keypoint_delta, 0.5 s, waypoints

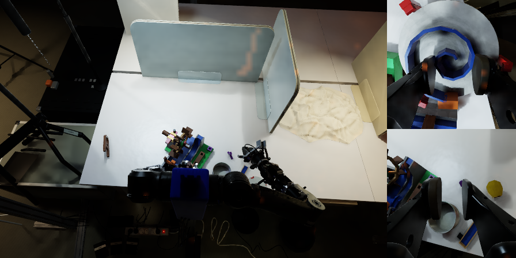R 269 1036 456, -26 58 77, 94 33 7, 24. L 17 1237 351, 23 97 -7, -39 3 -92, 44. Camera 1278, 1 88 48, 100 -1 0

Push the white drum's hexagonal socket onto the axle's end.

R500500500504502500496499500 L501500498496501488506501510
